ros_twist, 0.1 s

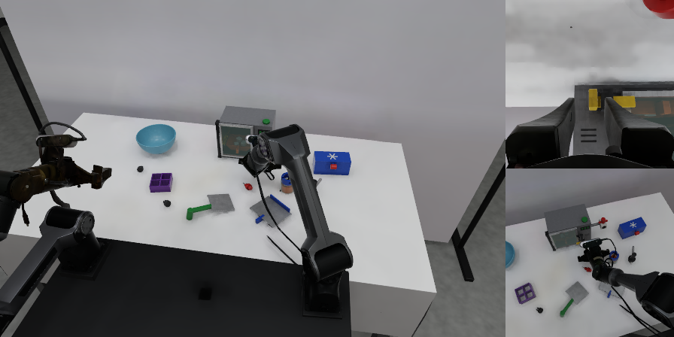R 497 -84 53, 78 0 -63, 0 100 1, 27. L 113 295 294, 85 -8 -52, 10 100 -1, 99. Camera -498 -229 888, 75 13 -65, 18 -98 0

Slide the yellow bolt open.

right_twist: {linear: {x: 0.004, y: 0.002, z: 0.000}, angular: {x: 0.00, y: 0.00, z: 0.00}}
right_gripper: {position: 0.027}
left_twist: {linear: {x: 0.000, y: 0.000, z: 0.000}, angular: {x: 0.00, y: 0.00, z: 0.00}}
left_gripper: {position: 0.099}
